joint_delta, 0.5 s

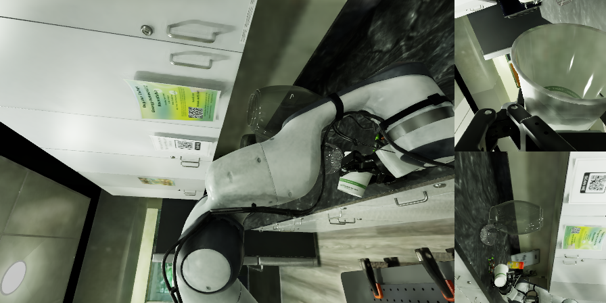R joints -34 47 -13 -111 57 68 120, 404 -101 110, 12 99 2, -30 5 -95, 73. Camera 131 -597 552, 54 83 -13, 0 -16 -99

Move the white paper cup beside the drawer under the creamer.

R483509491522483461532501
